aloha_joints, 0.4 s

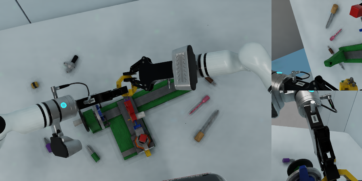R joints 29 100 -108 -67 -76 -53 85, 389 -4 203, 24 85 -46, 97 -18 17, 9. L joints -27 -90 120 69 -125 -50 -154, 356 26 202, 18 -87 -46, 26 50 -83, 25. Camera 112 49 1063, 26 -7 -96, -26 -97 0
[-0.478, -1.568, 2.088, 1.200, -2.184, -0.880, -2.695, 0.40, 0.513, 1.754, -1.883, -1.175, -1.324, -0.925, 1.482, 0.15]

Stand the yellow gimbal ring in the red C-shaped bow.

[-0.479, -1.571, 2.089, 1.196, -2.183, -0.880, -2.692, 0.00, 0.513, 1.754, -1.883, -1.175, -1.324, -0.925, 1.482, 0.00]
